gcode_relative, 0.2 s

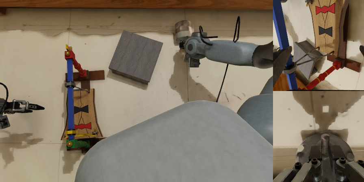R 454 -423 44, 41 -19 -89, 42 91 0, 11. L 361 306 290, -29 -62 -73, 28 67 -69, 100. Camera 93 13 1203, 20 -9 -98, -41 -91 0

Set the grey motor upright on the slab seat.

T1 G91 G1 X-16.8 Y7.6 Z-0.2 A0.0 B0.0 C0.0 S0.0
T2 G91 G1 X0.0 Y0.0 Z0.0 A0.0 B0.0 C0.0 S101.2
